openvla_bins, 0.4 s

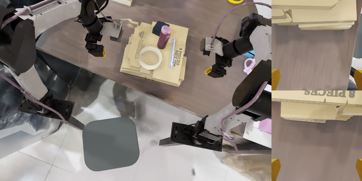R 285 -118 835, -50 22 84, 13 -94 32, 94. L -116 -189 843, 31 40 86, -22 91 -35, 94. Camera 867, 6 -28 -96

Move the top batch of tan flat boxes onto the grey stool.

128 128 127 129 128 128 255 128 128 128 128 129 126 255
